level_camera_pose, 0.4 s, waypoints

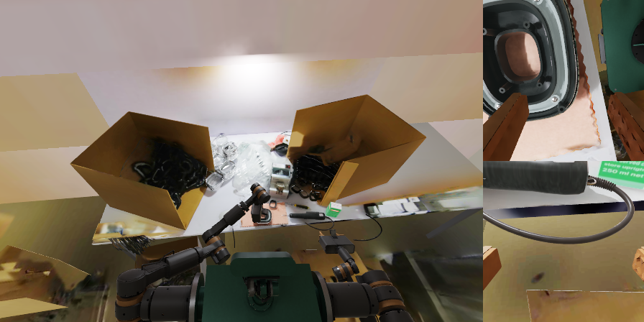R 473 1153 476, -1 61 79, 100 0 1, 72. L 89 1126 566, 10 99 -5, -17 -3 -98, 42. Camera 1204, -1 75 66, 100 1 0
R618788369499561579600500501072 L522782392510599495483497402042

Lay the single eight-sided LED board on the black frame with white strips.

L501780393514598483443494418042
